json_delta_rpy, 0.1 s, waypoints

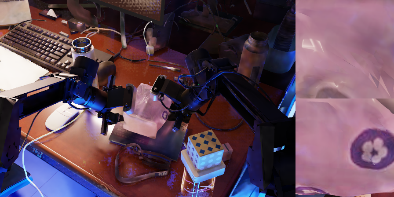R 512 -54 63, 21 48 -85, 95 -30 6, 0. L 536 65 51, 29 -70 -65, -90 3 -44, 38. Camera -129 -36 719, 74 5 -68, 7 -100 0

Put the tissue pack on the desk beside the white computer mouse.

{"right": {"position": {"x": -7.7, "y": 15.8, "z": 22.3}, "rotation": {"roll": 1.3, "pitch": 0.6, "yaw": 0.4}}, "left": {"position": {"x": -12.7, "y": -2.8, "z": 27.4}, "rotation": {"roll": -1.9, "pitch": 1.1, "yaw": -2.0}, "grip": 0.41}}
